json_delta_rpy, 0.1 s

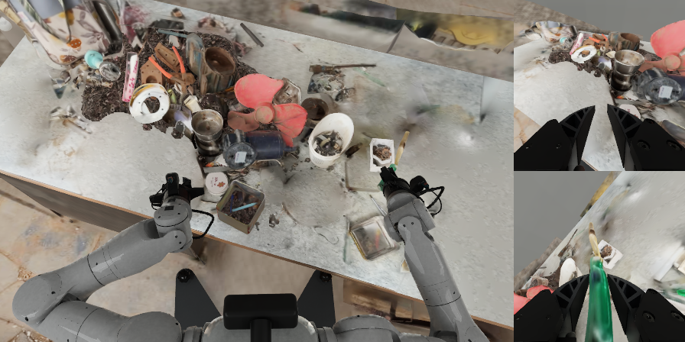R 477 -394 190, 77 -15 -62, -58 -57 -58, 28. L 462 235 191, 76 14 -64, 18 -98 0, 30. Camera 4 10 1219, 43 -1 -90, 0 -100 1

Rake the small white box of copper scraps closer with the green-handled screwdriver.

{"right": {"position": {"x": 9.4, "y": -15.4, "z": -11.7}, "rotation": {"roll": -2.6, "pitch": 0.2, "yaw": -0.1}, "grip": 0.00}, "left": {"grip": 0.38}}
